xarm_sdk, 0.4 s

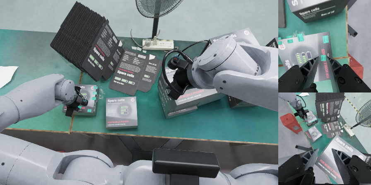R 308 -9 407, 23 30 -93, 86 -52 5, 37. L 283 398 82, 1 0 -100, -99 12 -1, 22. Camera 70 79 960, 33 3 -94, 8 -100 0
right.set_servo_cartesian([307.9, -8.9, 406.7, 177.1, -22.0, 60.0])
right.set_gripper_position(406)
left.set_servo_cartesian([283.0, 398.0, 81.5, -179.5, 0.0, -96.6])
left.set_gripper_position(241)

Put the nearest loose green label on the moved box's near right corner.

right.set_servo_cartesian([307.9, -8.7, 406.8, 177.0, -22.0, 60.1])
right.set_gripper_position(393)
left.set_servo_cartesian([281.2, 399.1, 80.1, -179.7, 0.1, -96.8])
left.set_gripper_position(134)
